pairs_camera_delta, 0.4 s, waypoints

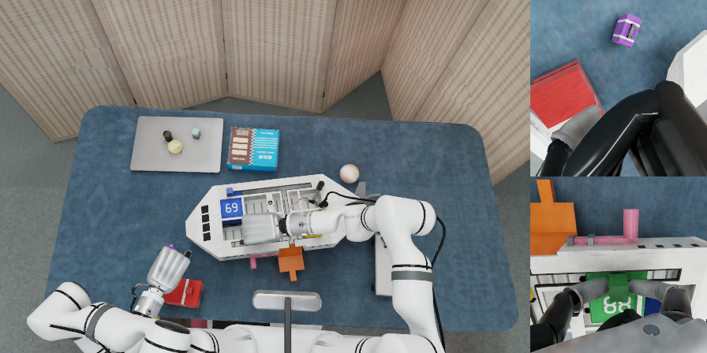R -23 180 1215, -8 40 91, -99 7 -12, 17, tips 3 100 118, -8 118 144, -14 80 85, -30 80 74, -46 82 67. L -240 250 1201, 12 18 98, 50 -86 10, 34, tips 9 94 125, 27 125 146, 22 86 74, 40 82 70, 57 84 61. Camera 1337, 1 -40 -92

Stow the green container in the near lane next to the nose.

R: position x=-51 y=+6 z=-3 rotation rx=+0.0 ry=-0.1 rz=-0.1 grip=-17 thumb thumb_x=+0 thumb_y=+0 thumb_z=+0 index index_x=+0 index_y=+0 index_z=+0 | L: position x=+0 y=+0 z=+0 rotation rx=-0.1 ry=+0.0 rz=+0.0 grip=+5 index index_x=+0 index_y=+0 index_z=+0 ring ring_x=+0 ring_y=+0 ring_z=+0 little little_x=+0 little_y=+0 little_z=+0
